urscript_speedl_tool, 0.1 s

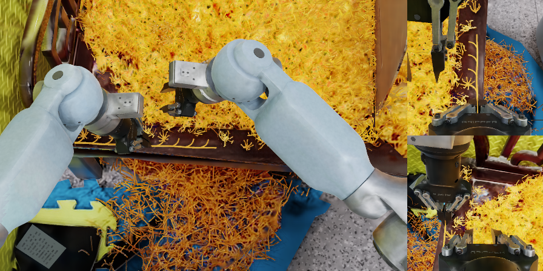R -79 1208 442, -47 87 15, 2 -16 99, 33. L -111 1275 372, 34 94 -1, -4 0 -100, 3. Camera 1286, 0 96 29, 100 0 0

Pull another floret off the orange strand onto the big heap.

speedl(in_tool([-0.031, -0.130, 0.043, 0.31, 0.27, 0.21]), a=5) # right
rq_move(174) # right
speedl(in_tool([0.000, 0.000, 0.000, 0.00, 0.00, 0.00]), a=5) # left
rq_move(255) # left
